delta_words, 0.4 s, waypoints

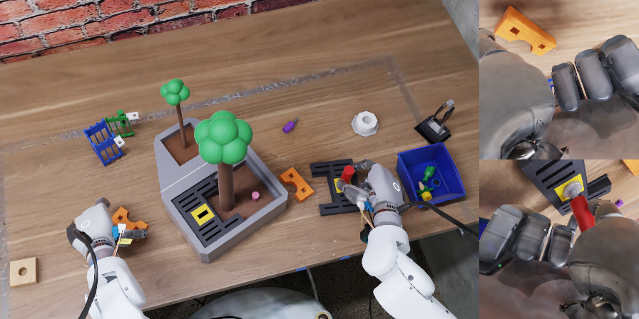R 236 1051 492, -48 78 40, -76 -14 -64, 18, tips -54 -152 228, -54 -181 230, -26 -148 133, -5 -150 127, 11 -158 120. L -256 1071 388, 10 98 15, -82 0 57, 92, tips -87 117 216, -89 225 214, -34 149 119, -15 153 120, 4 157 115. Camera 1112, 0 89 46, 100 0 0

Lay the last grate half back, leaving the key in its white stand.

R left 39 up 74 away 13 ccw 14 close 18t500501500i500500500 L right 0 open 2t500501500i500499500m500500500
